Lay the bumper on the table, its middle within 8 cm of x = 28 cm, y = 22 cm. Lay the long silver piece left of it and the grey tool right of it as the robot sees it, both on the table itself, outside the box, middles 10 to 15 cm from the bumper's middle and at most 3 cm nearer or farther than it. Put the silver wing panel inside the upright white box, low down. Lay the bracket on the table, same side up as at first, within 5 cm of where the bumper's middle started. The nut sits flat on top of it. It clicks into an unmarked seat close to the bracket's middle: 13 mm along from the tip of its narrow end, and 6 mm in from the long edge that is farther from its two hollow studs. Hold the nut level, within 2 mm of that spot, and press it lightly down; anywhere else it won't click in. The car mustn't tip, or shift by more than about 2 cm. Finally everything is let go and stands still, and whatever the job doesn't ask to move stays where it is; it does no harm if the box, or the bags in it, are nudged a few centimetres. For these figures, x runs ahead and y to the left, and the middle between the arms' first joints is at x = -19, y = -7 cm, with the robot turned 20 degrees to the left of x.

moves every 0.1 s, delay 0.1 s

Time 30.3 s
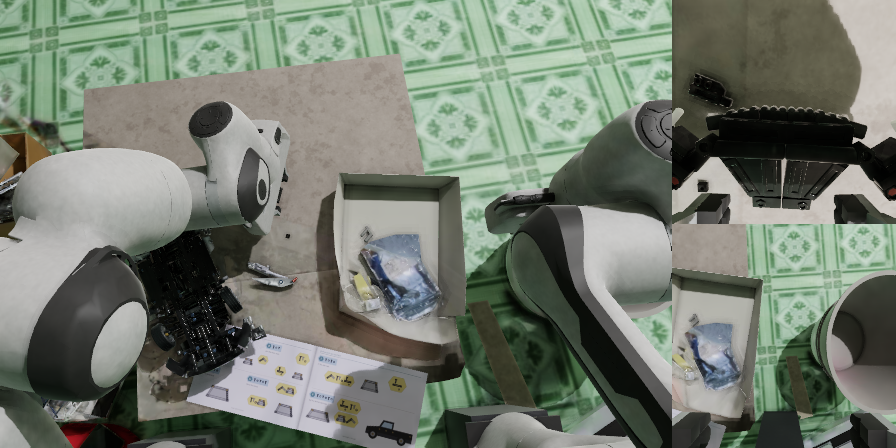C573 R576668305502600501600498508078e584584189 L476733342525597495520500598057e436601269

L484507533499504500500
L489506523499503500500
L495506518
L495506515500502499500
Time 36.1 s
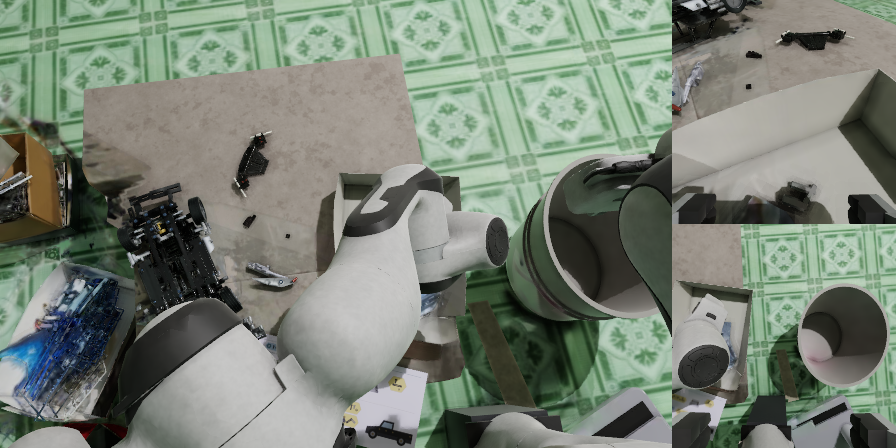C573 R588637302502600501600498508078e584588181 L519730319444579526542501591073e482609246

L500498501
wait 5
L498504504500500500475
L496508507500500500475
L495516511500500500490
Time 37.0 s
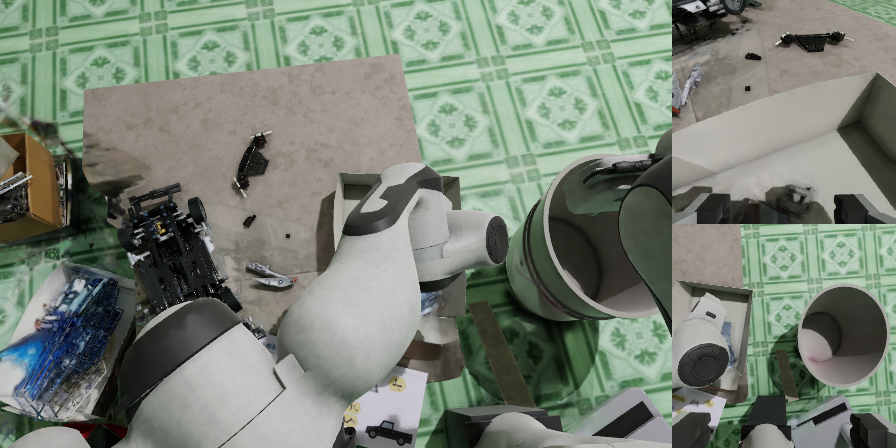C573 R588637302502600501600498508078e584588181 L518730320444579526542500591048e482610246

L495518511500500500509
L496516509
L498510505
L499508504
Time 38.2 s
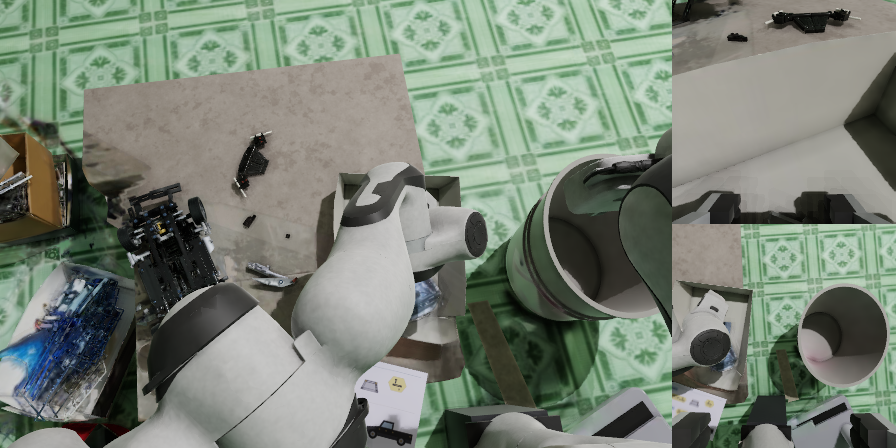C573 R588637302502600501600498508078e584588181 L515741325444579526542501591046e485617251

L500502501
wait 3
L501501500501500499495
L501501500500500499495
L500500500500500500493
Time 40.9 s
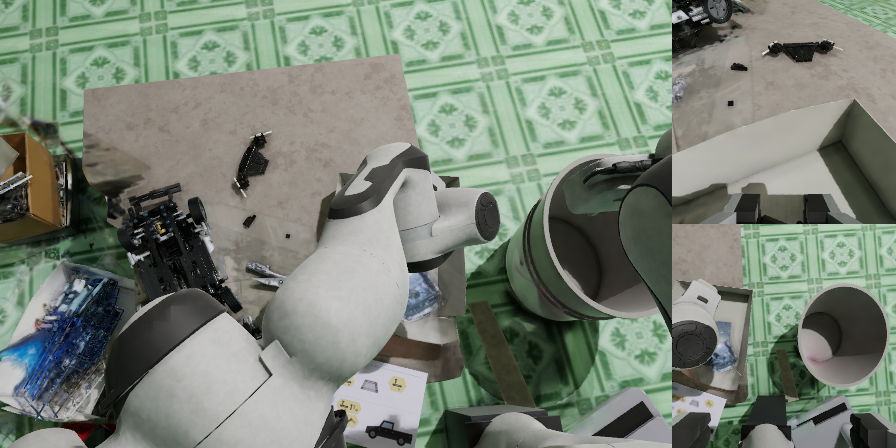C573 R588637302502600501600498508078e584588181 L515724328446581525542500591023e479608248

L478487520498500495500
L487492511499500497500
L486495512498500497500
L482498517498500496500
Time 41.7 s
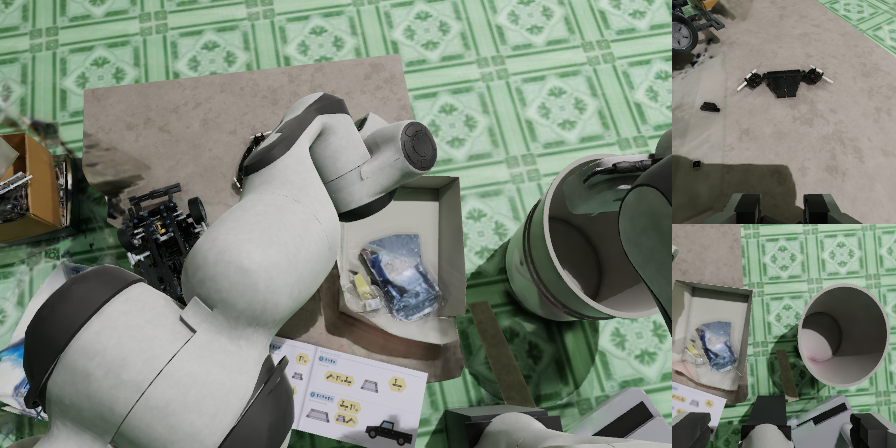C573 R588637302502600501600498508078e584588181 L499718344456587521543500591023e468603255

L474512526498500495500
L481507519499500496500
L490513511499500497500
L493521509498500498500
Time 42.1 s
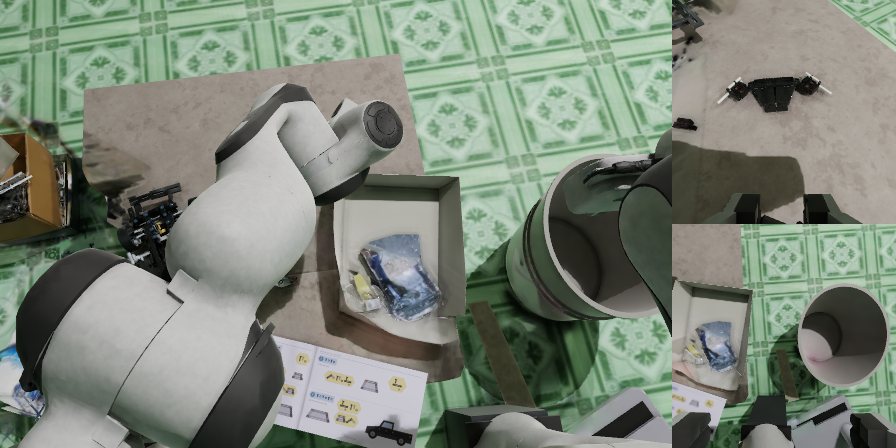C573 R588637302502600501600498508078e584588181 L491722352460590519542500591023e465605260

L487523514498500497500
L490522511
L499518503
L503520500
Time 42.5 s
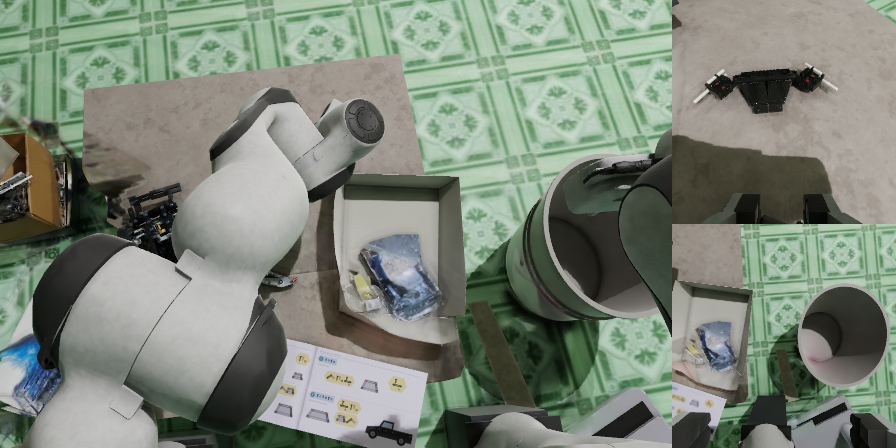C573 R588637302502600501600498508078e584588181 L487731356463591517542500591023e465610265

L500517503
L498508503
L499506501
L501507500
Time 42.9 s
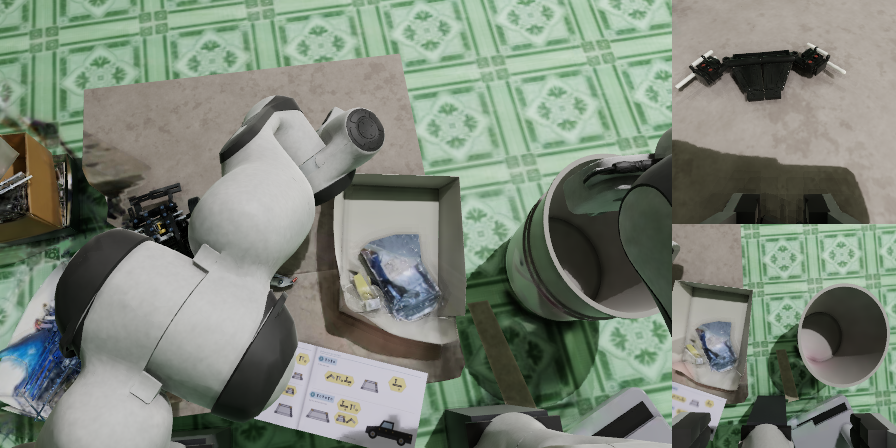C573 R588637302502600501600498508078e584588181 L487737356463591517542500591023e467614267

L501509500
L501508501
L500507501
L500506501
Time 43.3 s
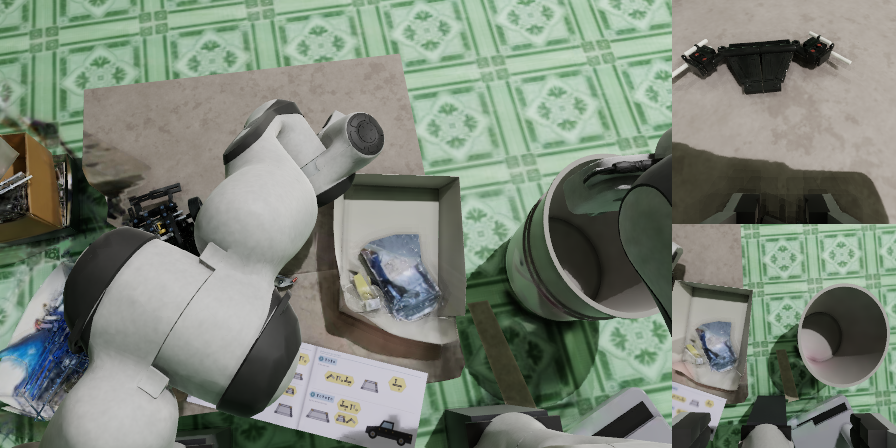C573 R588637302502600501600498508078e584588181 L487740356463591517542500591023e468616267

L500505501
L500504501
L500503501
hold
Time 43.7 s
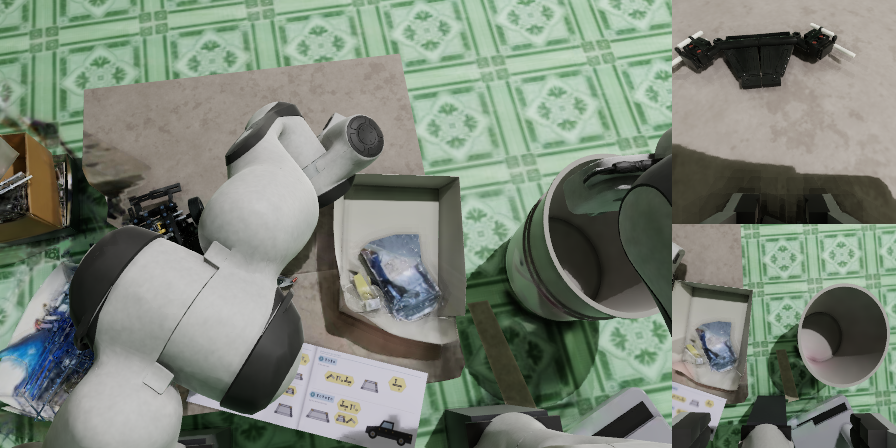C573 R588637302502600501600498508078e584588181 L487742356463591517543500591023e468617268

hold
hold
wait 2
L500500500500500500514
L500500500500500500514
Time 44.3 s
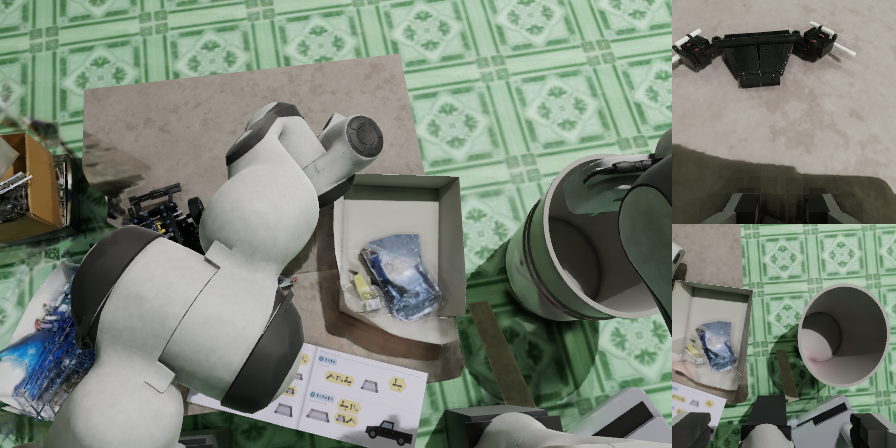C573 R588637302502600501600498508078e584588181 L487742356463591517542500591025e469617268

L500497500500500500510
L500494500
L499487494500499499500
L498482488499497498500
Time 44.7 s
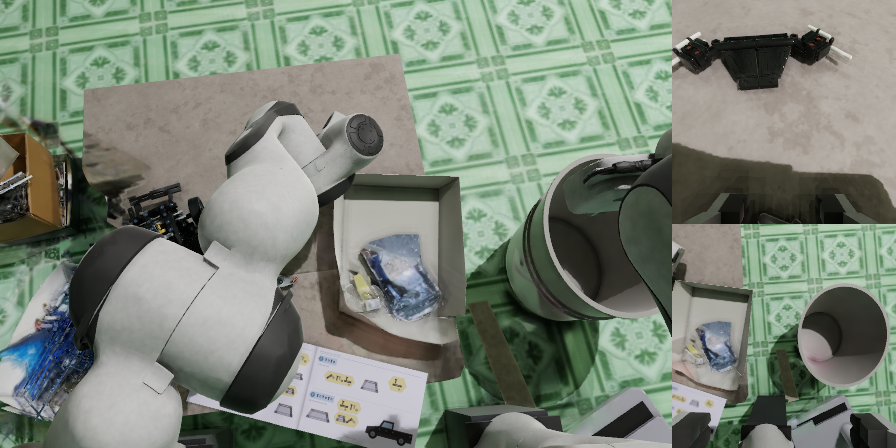C573 R588637302502600501600498508078e584588181 L487740356463591517542500591037e467615267

L497480476499495495500
L498482469499493493500
L498488473499495495500
L497492473499495495500
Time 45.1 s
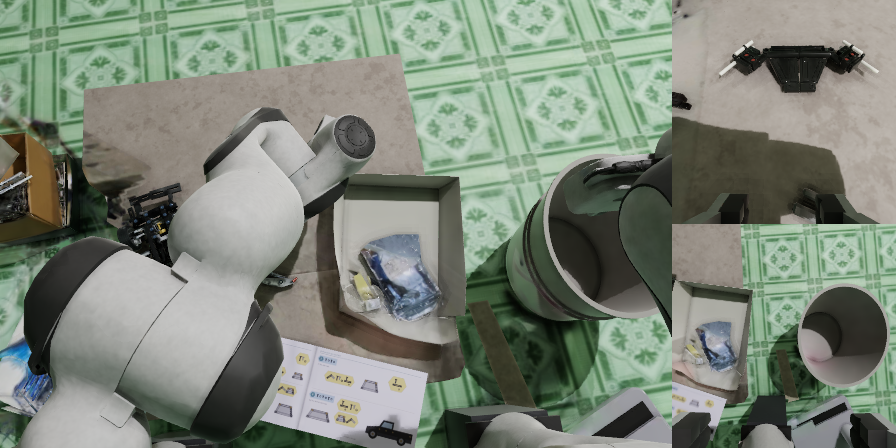C573 R588637302502600501600498508078e584588181 L486732346469594513534498594037e463606262

L498494469499492493500
L496493461499492492500
L496494476500495495500
L498497477500495495500
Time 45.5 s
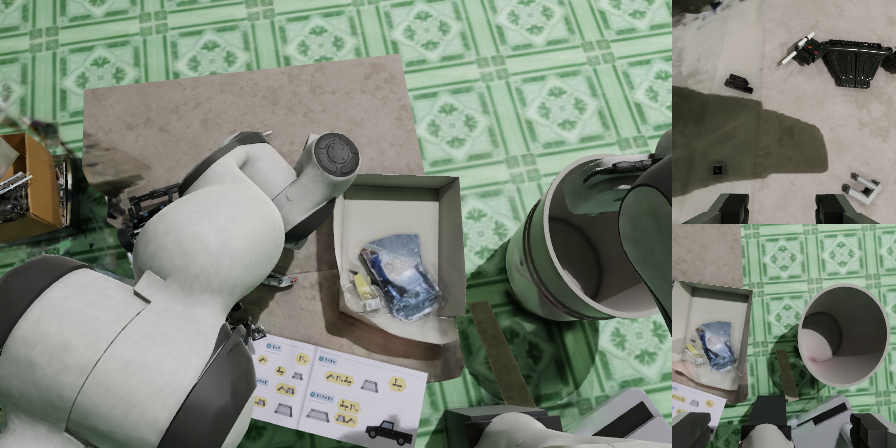C573 R588637302502600501600498508078e584588181 L485730335476597510525497597037e460599257

L499499471499493494500
L497496460498492492500
L497495475499495495500
L497498477499495495500
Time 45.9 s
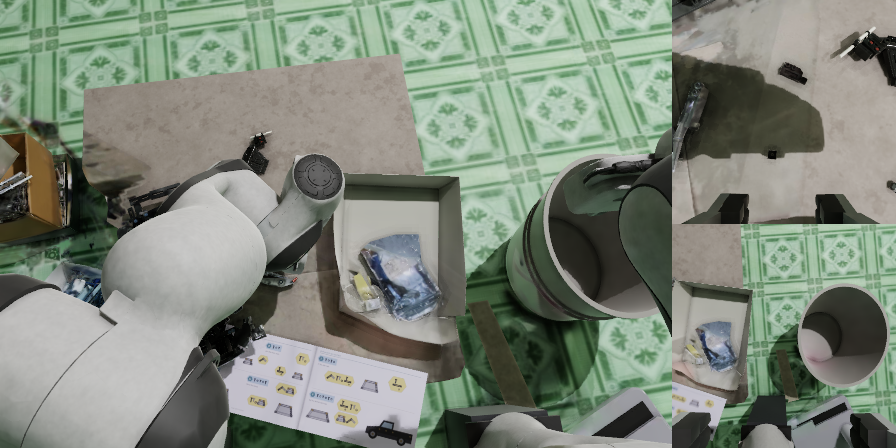C573 R588637302502600501600498508078e584588181 L483729322484599506514496599037e455593251

L498501471498493494500
L497499463498492493500
L497498475499495495500
L499499482499496496500
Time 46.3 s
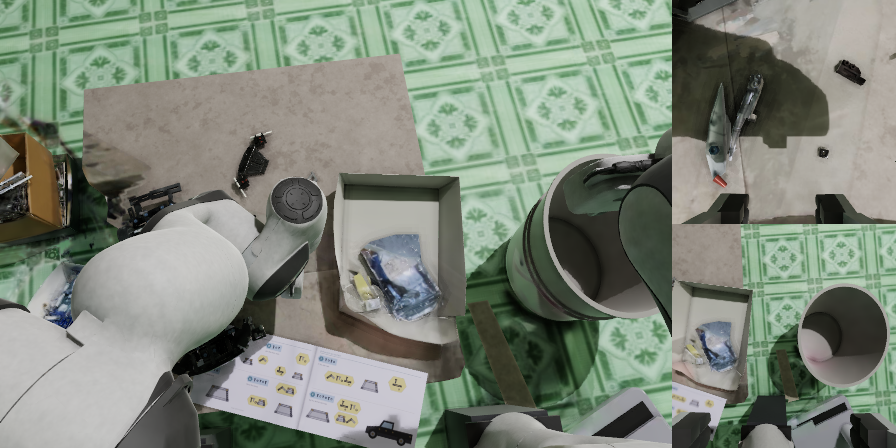C573 R588637302502600501600498508078e584588181 L482729312491600503504498600037e452590248

L499501483499496496500
L498499481499497496500
L498498485500498497500
L499499489499498498500
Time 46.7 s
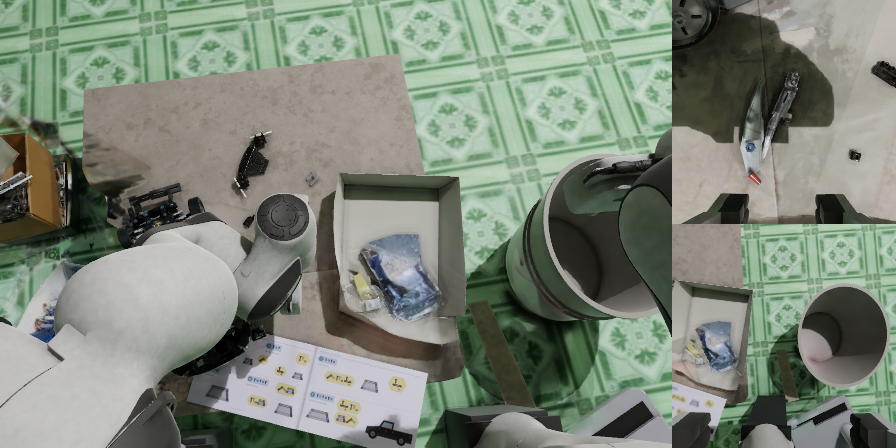C573 R588637302502600501600498508078e584588181 L482729306496600501499499600037e450588245

L500500491499498498500
L500500494
L499499495
L499499493500499499500
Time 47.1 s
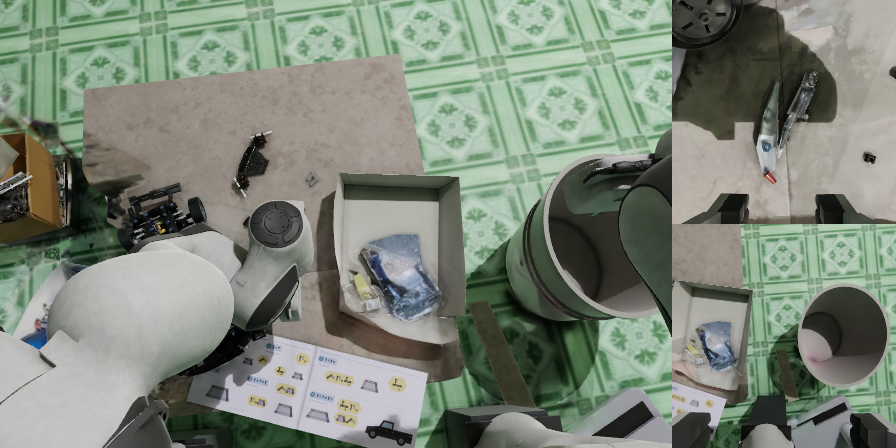C573 R588637302502600501600498508078e584588181 L482729303498600500496500600037e449587244

L500499491500498498500
L500499491
L499500494
L500499498
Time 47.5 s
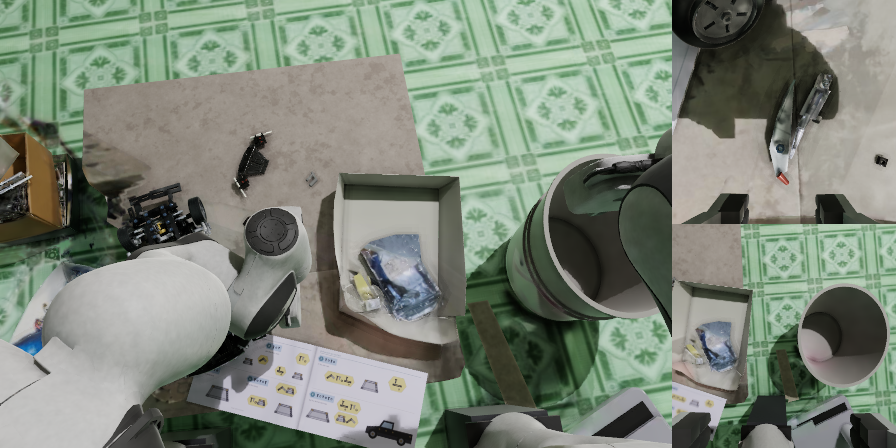C573 R588637302502600501600498508078e584588181 L481729300500600500494500600037e448587243

hold
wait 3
L500505499
L499511500
L500519501
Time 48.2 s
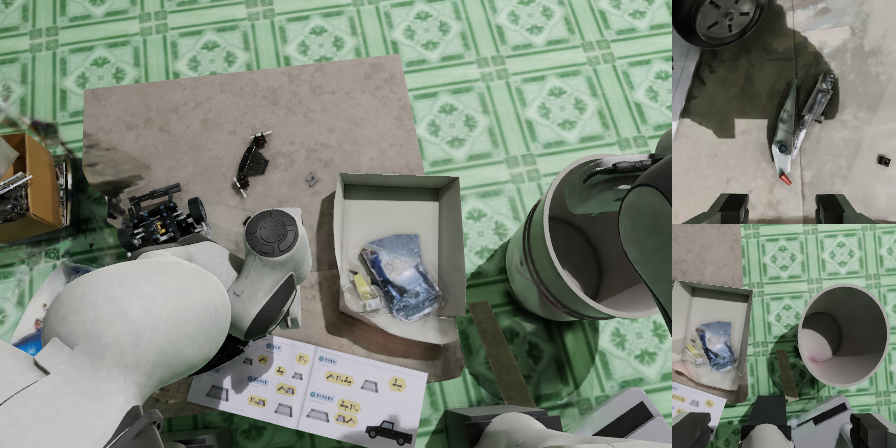C573 R588637302502600501600498508078e584588181 L481730300499600500494500600037e448587244

L501520502
L502517502
L501511501
L500509501
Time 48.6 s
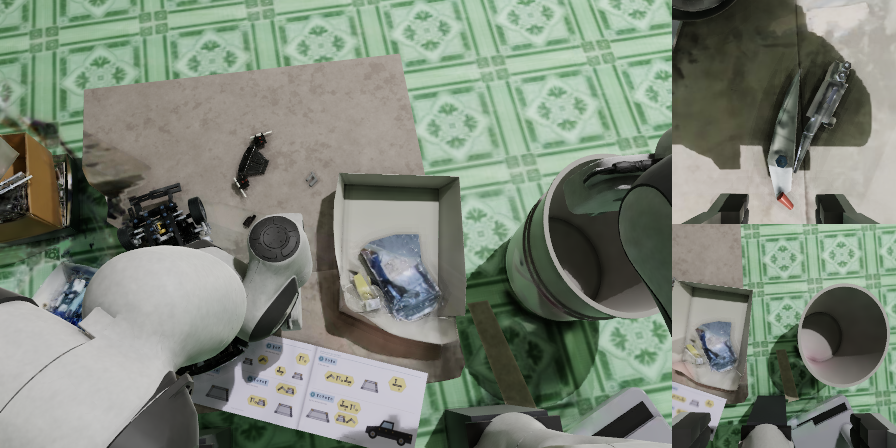C573 R588637302502600501600498508078e584588181 L481738300499600500494500600037e452591250

L500509501
L501509501
L501508501
L501507501
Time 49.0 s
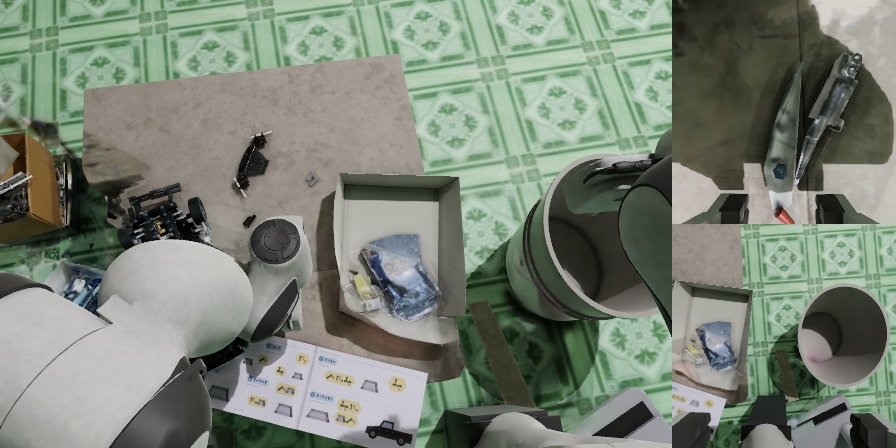C573 R588637302502600501600498508078e584588181 L481741300499600500494500600037e454593252

L500505501
L501504501
L501504500
L501503500
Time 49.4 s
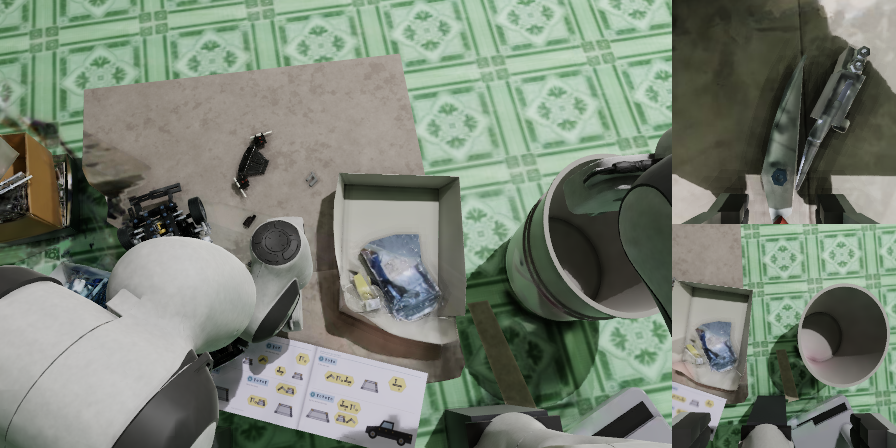C573 R588637302502600501600498508078e584588181 L481742300500600500494500600037e455594253

L500502501
hold
hold
hold
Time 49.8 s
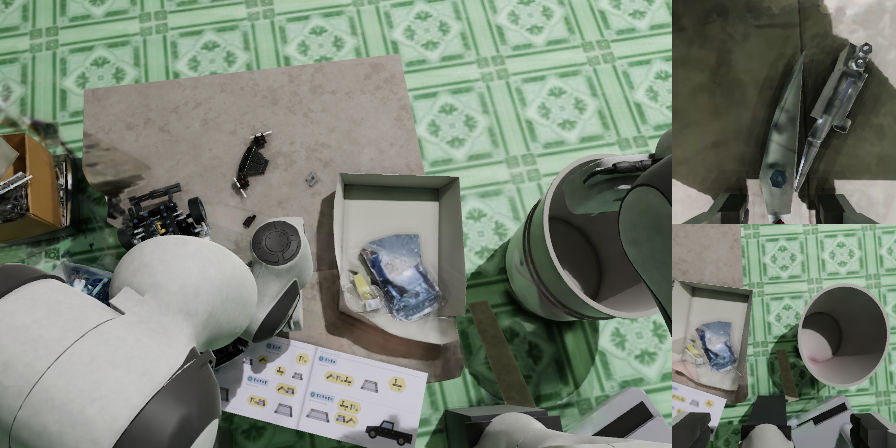C573 R588637302502600501600498508078e584588181 L481743300500600500494500600037e455595254

hold
L500501500500500500495
L500501500500500500495
L500500500500500500493
L501500500500500500493
L500500500500500500495
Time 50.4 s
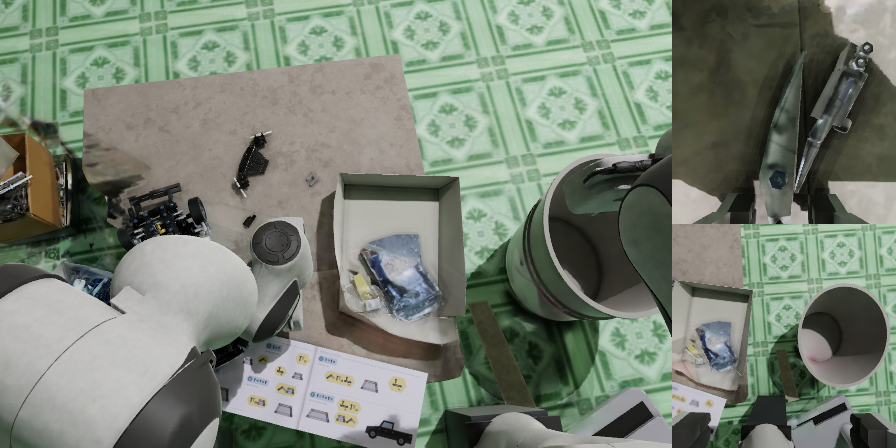C573 R588637302502600501600498508078e584588181 L481743300500600500494500600025e455595254

L500500500500500500493
L500500500500500500493
L500500500500500500495
L500500500500500500495
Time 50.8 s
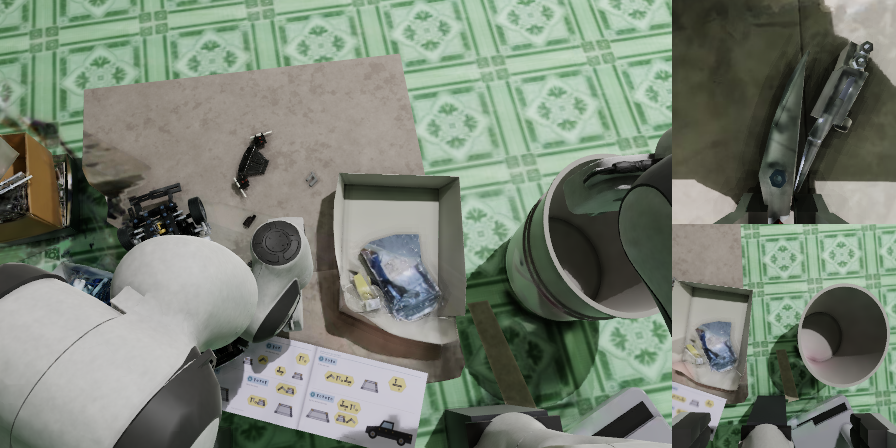C573 R588637302502600501600498508078e584588181 L482743300500600500494500600013e455595254

L500500500500500500495
L500500500500500500495
L500500500500500500506
hold
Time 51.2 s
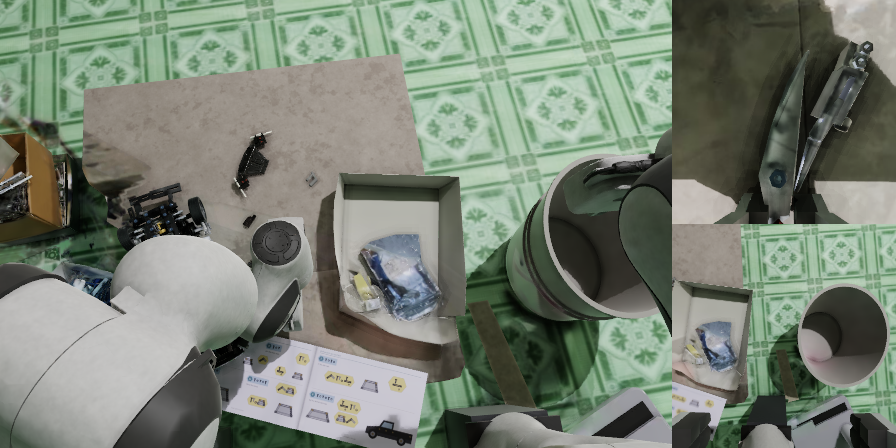C573 R588637302502600501600498508078e584588181 L482743300500600500494500600012e455595254

hold
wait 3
L501495500
L503490500
L506478501
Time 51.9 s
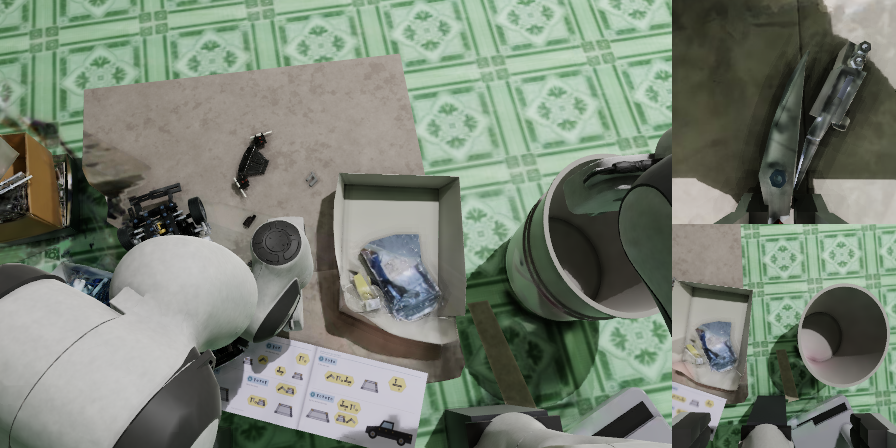C573 R588637302502600501600498508078e584588181 L482741301500600500495500600012e454593252

L509470501
L517465506501496501500
L523465511503493501500
L526473516504493502500
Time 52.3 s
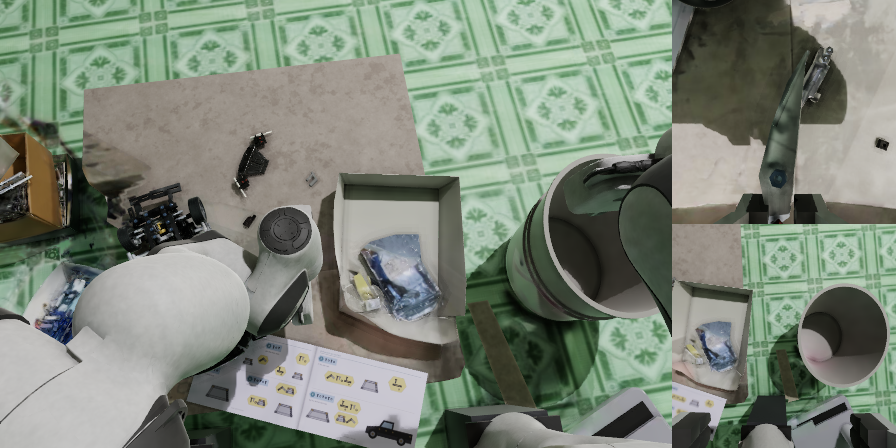C573 R588637302502600501600498508078e584588181 L490728303500600503489497599012e452588244

L524481517503492503500
L522485519503492503500
L515491512502495502500
L515493512502495502500
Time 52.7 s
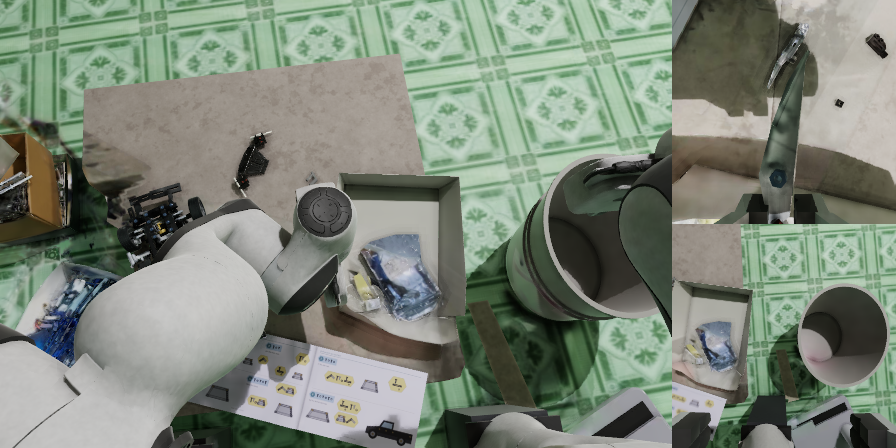C573 R588637302502600501600498508078e584588181 L498721309497600506480493598012e454588241

L520493516504492502500
L529489522505491503500
L518494513502495502500
L515500514502494502500
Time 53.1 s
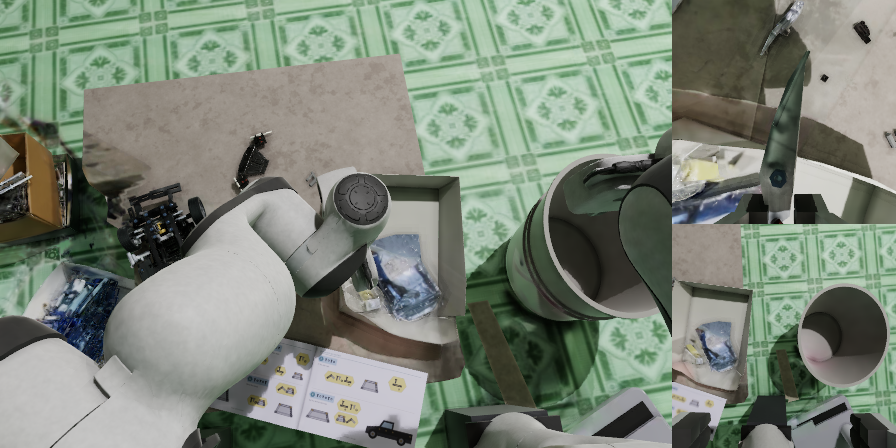C573 R588637302502600501600498508078e584588181 L508718316494599511471488595012e458590242

L519502518504491501500
L531502522505491502500
L519501513503495502500
L514504514503495502500
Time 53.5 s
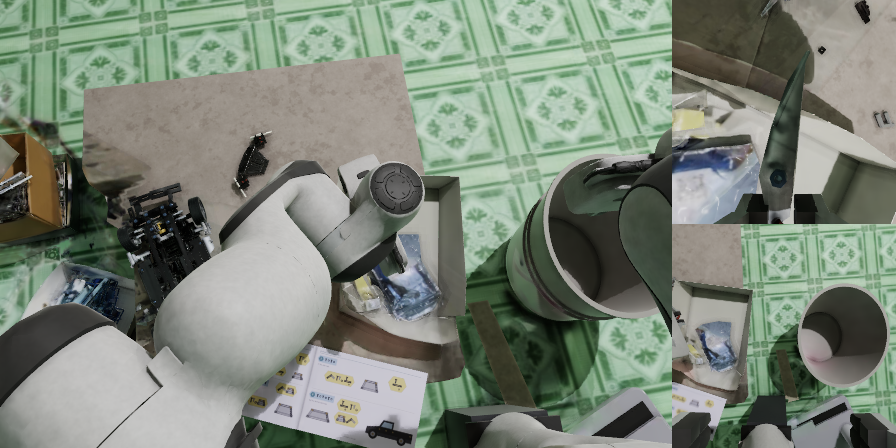C573 R588637302502600501600498508078e584588181 L518719323491598515460483590012e466595245

L518507518504492502500
L529512521505491502500
L525520517505492502500
L514524514504493502500
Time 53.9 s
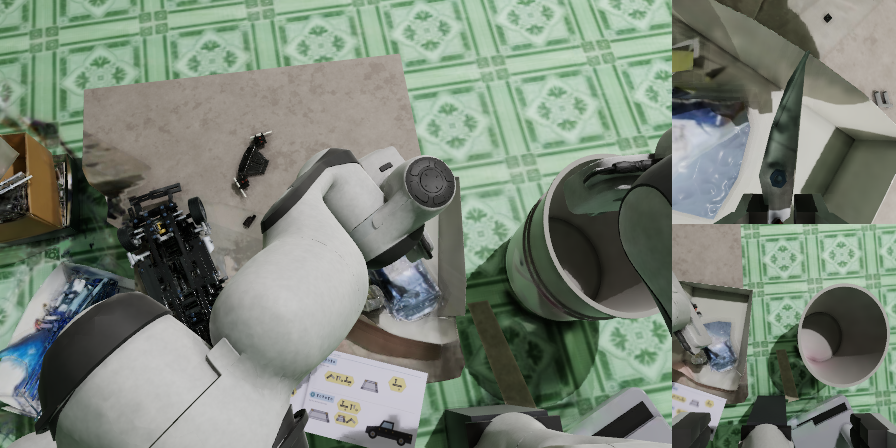C573 R588637302502600501600498508078e584588181 L527723329488597520450477584012e474602247

L506517510502496501500
L503515504
L498514499501499500500
L496519498
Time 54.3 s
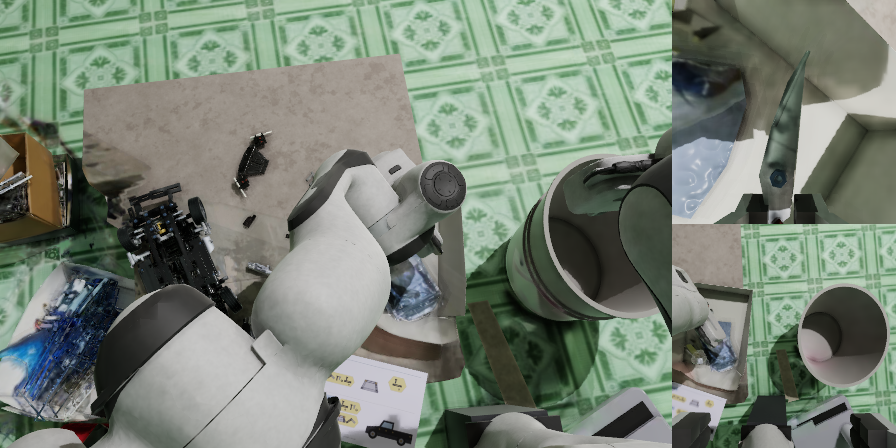C573 R588637302502600501600498508078e584588181 L529730331486597521448475581012e479608249

L497517499
L498507500
L498504500
L498506500
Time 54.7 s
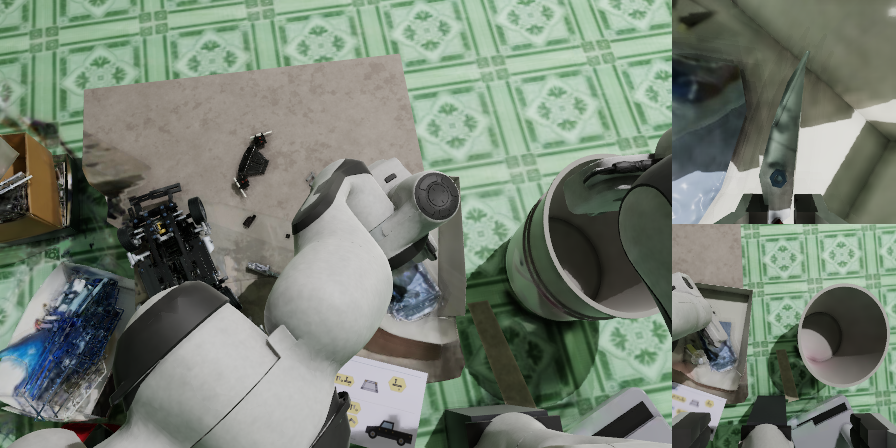C573 R588637302502600501600498508078e584588181 L528736331486597521448474581012e481612250

L498508499
L498508500
L498506500
L498505500
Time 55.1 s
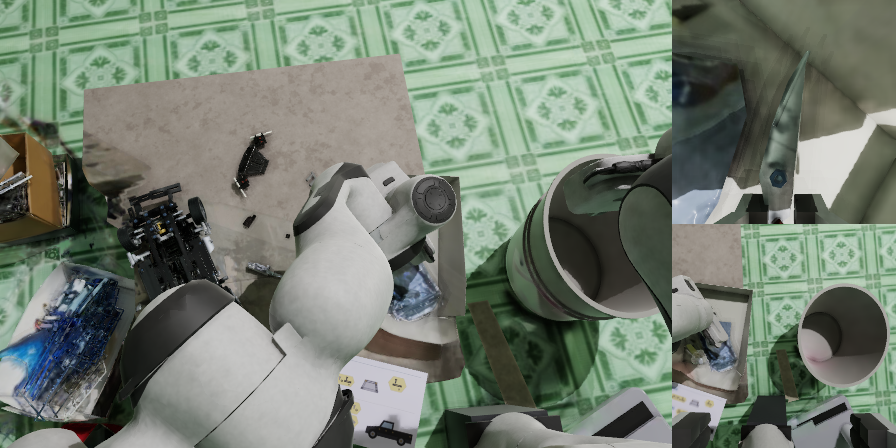C573 R588637302502600501600498508078e584588181 L527739331486597521448474581012e482613251

L499503500
L499503499
hold
hold
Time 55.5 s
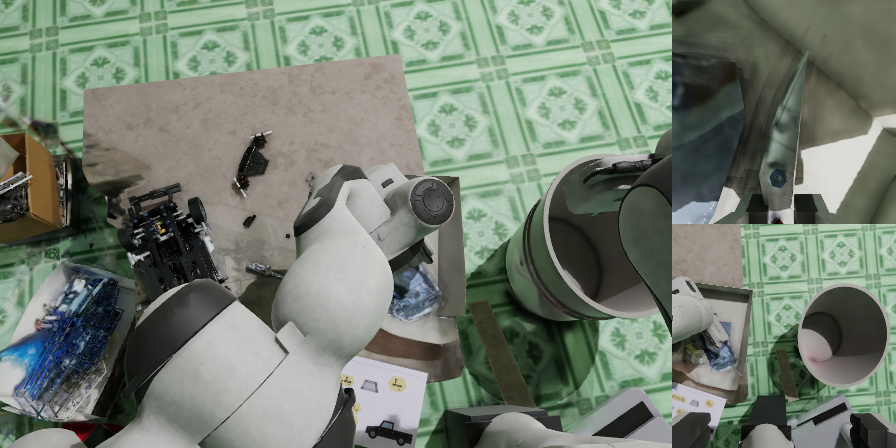C573 R588637302502600501600498508078e584588181 L527741330486597521448474581012e482613251

hold
hold
hold
L499499500500500500514
L500499500500500500514
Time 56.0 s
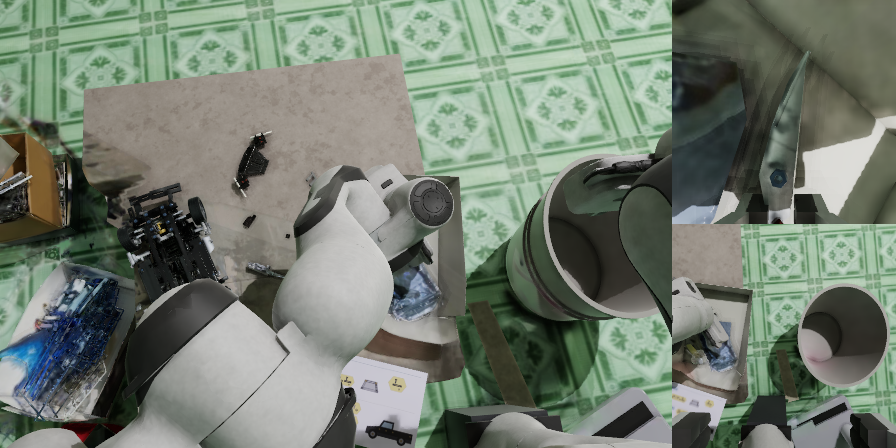C573 R588637302502600501600498508078e584588181 L527741330486597522447474581016e482613251

L500496501500500500510
L501494501
L500484501
L499476501499501501500
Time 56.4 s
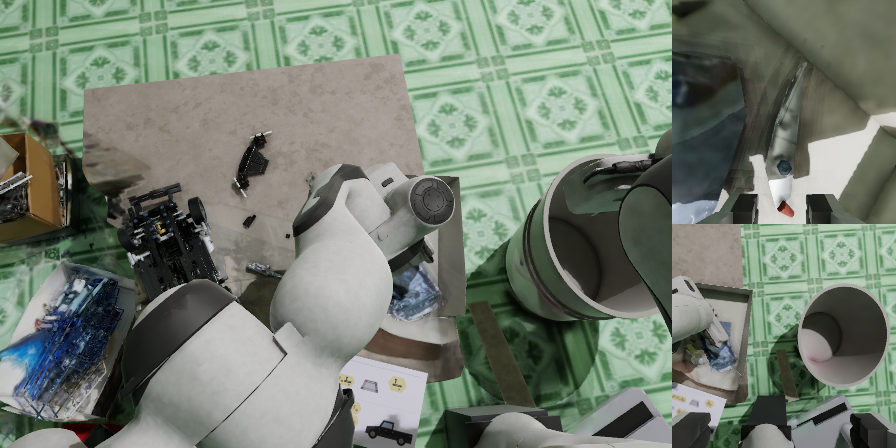C573 R588637302502600501600498508078e584588181 L527739331486597522447474581026e481612251

L489469496497503501500
L479469491496505501500
L470477487495506501500
L469484486495507501500
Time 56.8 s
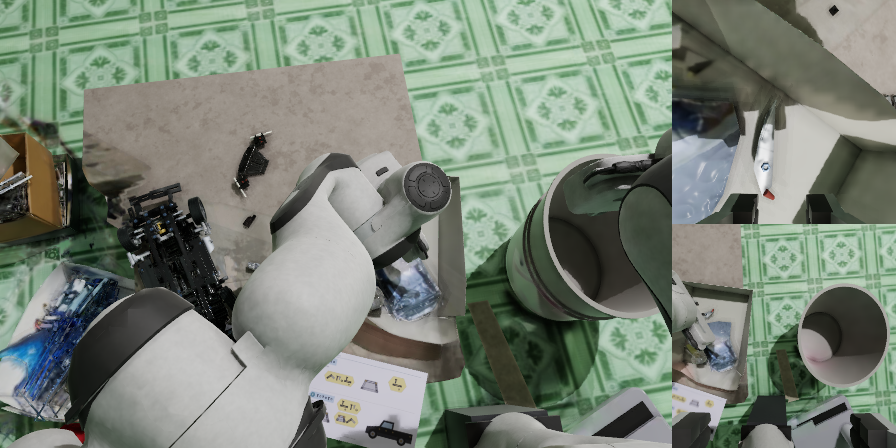C573 R588637302502600501600498508078e584588181 L522726329486597518452477585026e474603248

L471488485495507501500
L482492491498504500500
L481493491497504500500
L475495488496506501500
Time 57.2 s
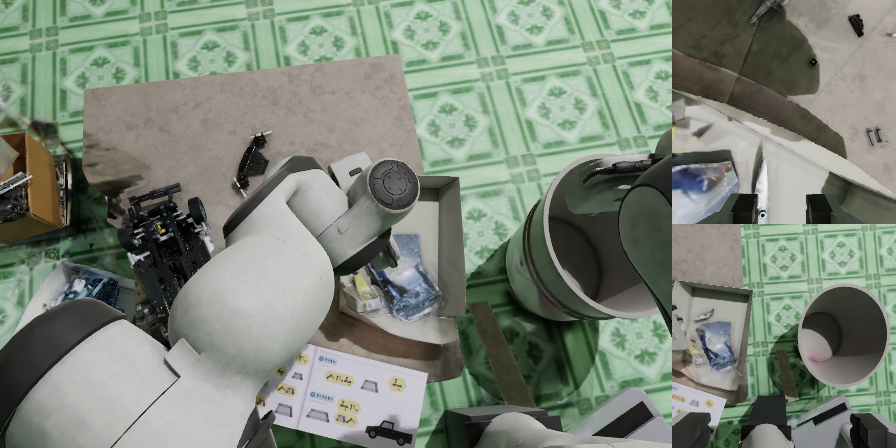C573 R588637302502600501600498508078e584588181 L511722324486598514459481589026e465595245

L467492484495507501500
L478492490497505500500
L480499490497504500500
L476504488496506500500
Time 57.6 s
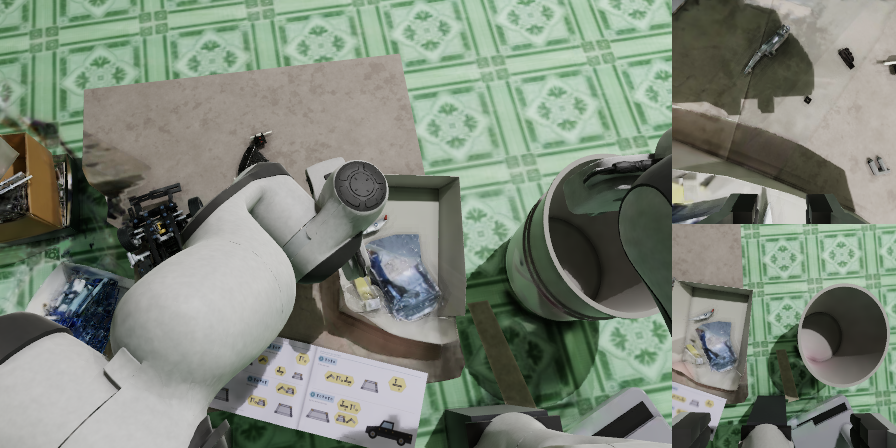C573 R588637302502600501600498508078e584588181 L500719319486599510467486593026e458590243

L466503485495507500500
L478499491497505499500
L482504491497505499500
L479510488496506500500
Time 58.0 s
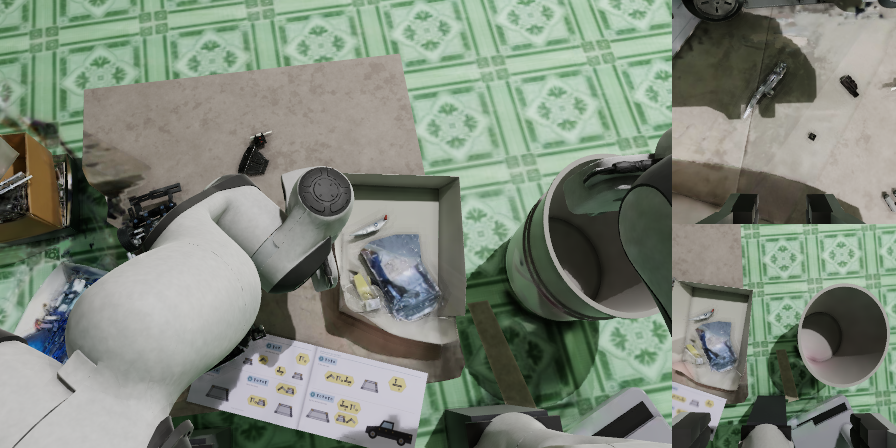C573 R588637302502600501600498508078e584588181 L489720314486599505475491596026e453587242

L471510487496506500500
L479505492497505499500
L487504493498504500500
L489507494498503500500
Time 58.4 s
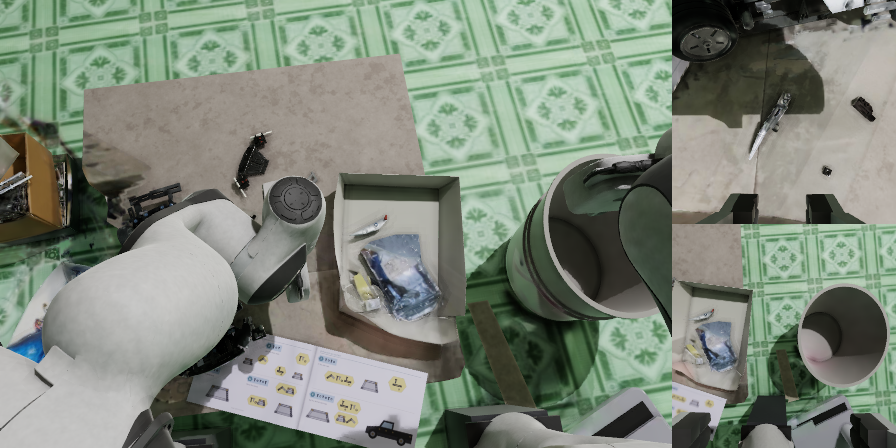C573 R588637302502600501600498508078e584588181 L480724310486599501482496598026e450587242

L489507495498502500500
L490506497499502500500
L494505498499502500500
L495504498
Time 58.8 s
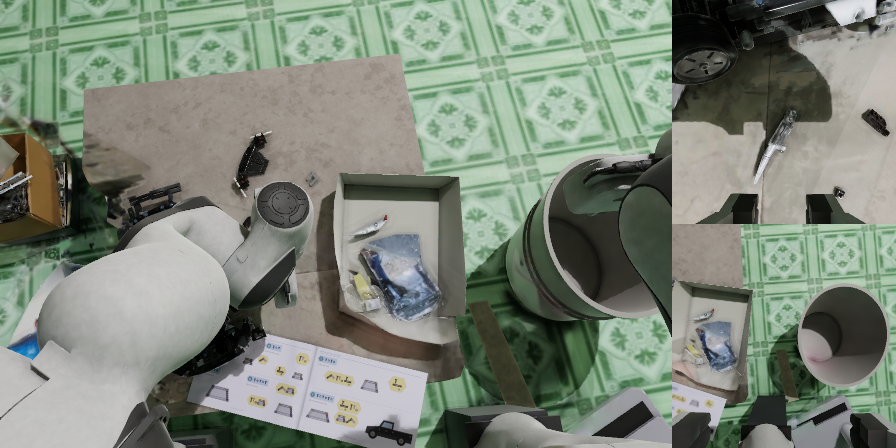C573 R588637302502600501600498508078e584588181 L475726308486599499486499599026e449587243

L496503499
L497504499499501500500
L497505499
L496506500499501500500
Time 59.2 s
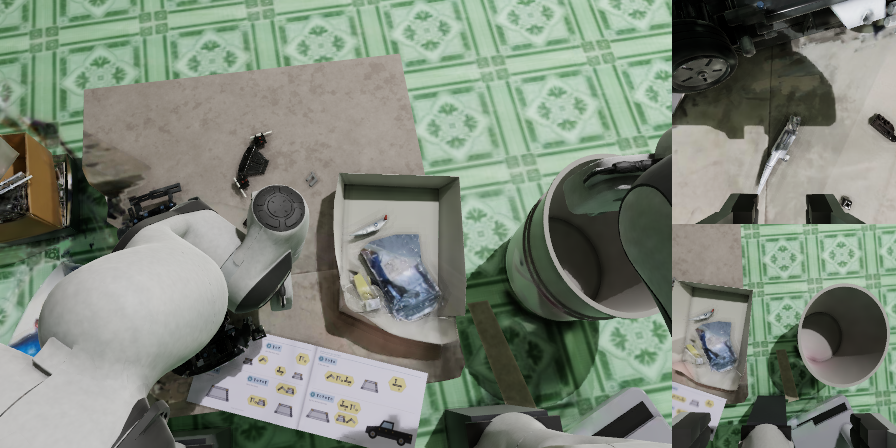C573 R588637302502600501600498508078e584588181 L474728307486599499487499599026e449587243

L498504500
L500502500
hold
hold
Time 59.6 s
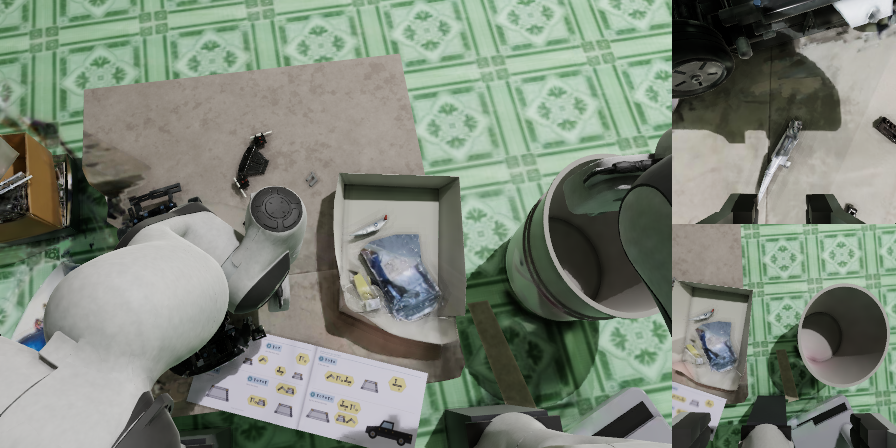C573 R588637302502600501600498508078e584588181 L473729307486599498488500599026e450588244

hold
L498506500500500500528
L496511500500500500528
L494518500500500500515
L495518500
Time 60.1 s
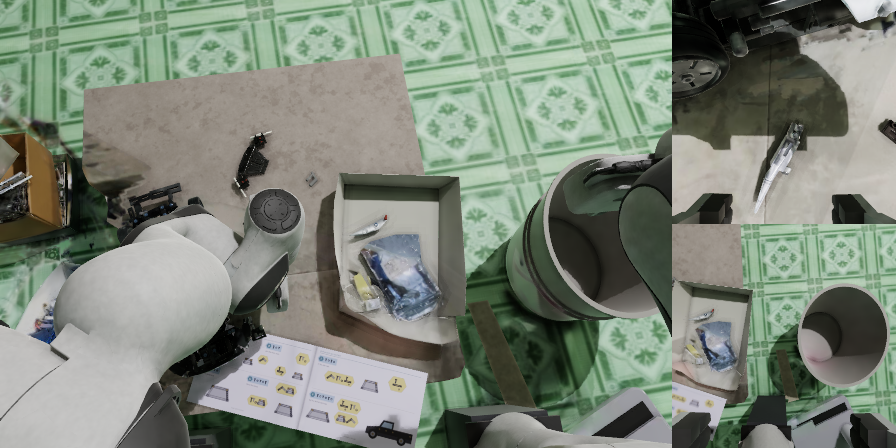C573 R588637302502600501600498508078e584588181 L471733307486599498487500599055e452589246

L497516500
L499511500
L500509501
L500508501
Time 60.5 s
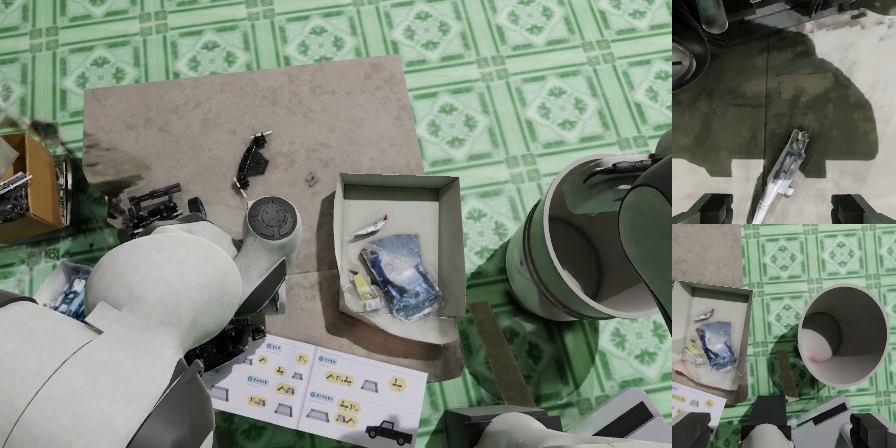C573 R588637302502600501600498508078e584588181 L470738306486599498487500599054e454592250

L500508501
L500508500
L500507501
L500506501
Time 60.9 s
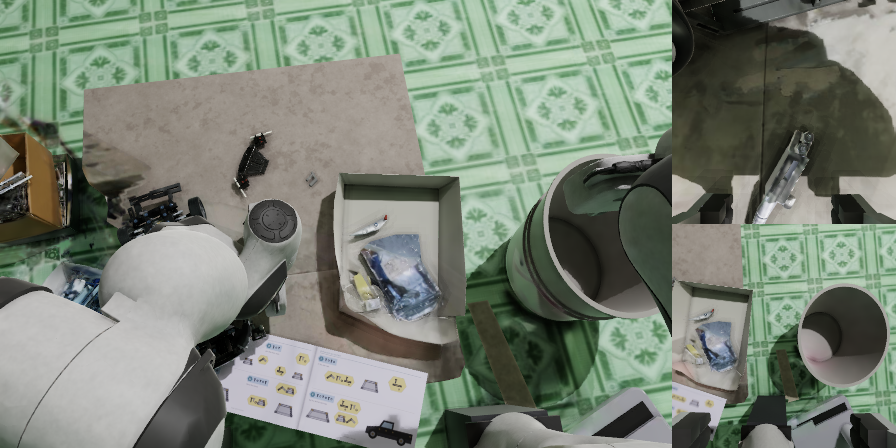C573 R588637302502600501600498508078e584588181 L470741306486599498487500599054e456594252

L500504501
L501503500
L500502501
hold
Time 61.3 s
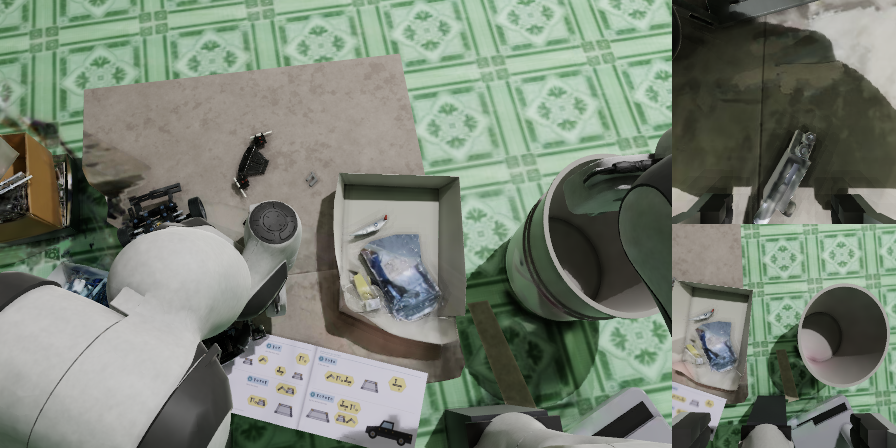C573 R588637302502600501600498508078e584588181 L470742306486599498487500599054e456595253

hold
hold
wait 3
L500500500500500500495
L500500500500500500495
